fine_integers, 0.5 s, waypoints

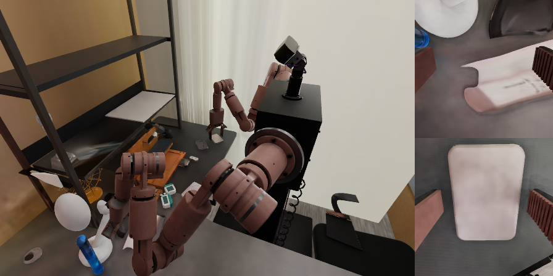R 332 -323 14, 1 -1 -100, -65 -76 0, 72. L 394 441 111, 31 0 -95, 1 -100 0, 81. Camera -43 740 778, 31 -76 -56, -93 -38 0
33210,-32274,1370,29432,-10798,182,7187,39440,44084,11080,-31013,-84,-4874,8130

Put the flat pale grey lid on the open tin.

33245,-32257,595,29459,-10745,122,7086,39278,44080,10867,-31014,-74,-4853,8130
